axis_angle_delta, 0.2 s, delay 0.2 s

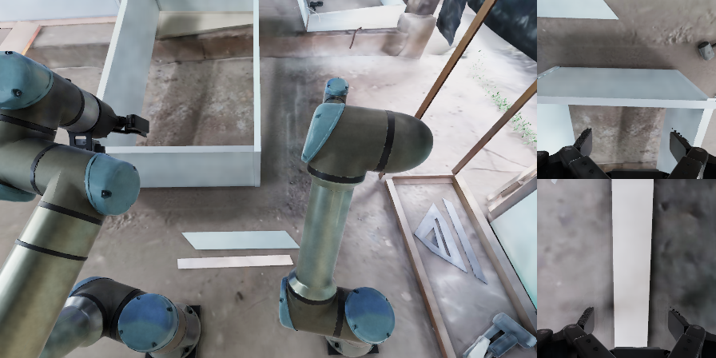R 660 -268 10, 0 -1 -100, 26 97 -1, 85. L 377 306 428, 50 0 -86, 0 100 -1, 88. Camera -105 -18 936, 56 -2 -83, -3 -100 0

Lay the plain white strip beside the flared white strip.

right position: 0.0 0.0 -0.1; rotation: -0.91 0.42 -0.01 0.6; gripper: 4.3
